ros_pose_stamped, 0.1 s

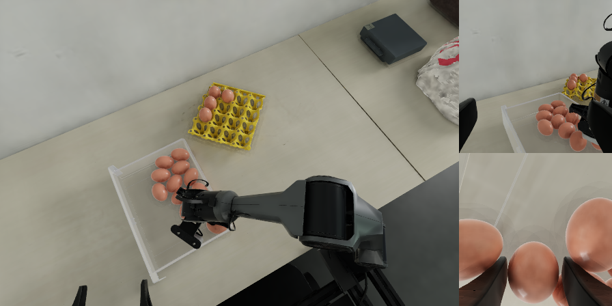R 268 -6 30, 14 -7 -99, 87 48 9, 48. L 167 205 247, 92 -39 -1, -39 -91 -11, 99. Camera 117 -13 755, 35 -17 -92, -46 -89 -1
right_pose: {position: {x: 0.2675, y: -0.0061, z: 0.0298}, orientation: {x: 0.509, y: 0.857, z: 0.005, w: 0.080}}
right_gripper: {position: 0.0480}
left_pose: {position: {x: 0.1666, y: 0.2050, z: 0.2470}, orientation: {x: 0.689, y: -0.181, z: 0.695, w: 0.100}}
left_gripper: {position: 0.0988}

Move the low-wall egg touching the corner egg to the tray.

right_pose: {position: {x: 0.2672, y: -0.0061, z: 0.0301}, orientation: {x: 0.509, y: 0.857, z: 0.005, w: 0.080}}
right_gripper: {position: 0.0465}
left_pose: {position: {x: 0.1666, y: 0.2051, z: 0.2472}, orientation: {x: 0.689, y: -0.181, z: 0.695, w: 0.100}}
